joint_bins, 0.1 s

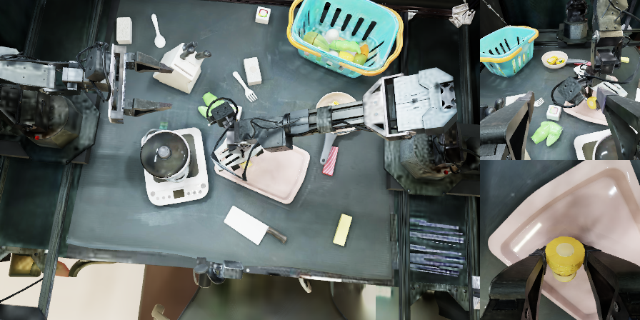R joints 4 30 1 0 58 59, -44 -13 14, 0 0 -100, 59 -81 0, 33. L joints 8 -46 70 6 -13 -3, 43 154 237, 9 -97 -21, -100 -9 -1, 71. Camera -247 -15 953, 21 1 -98, 9 -100 1

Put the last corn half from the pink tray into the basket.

128 128 128 128 128 128 0 128 128 128 128 128 128 255
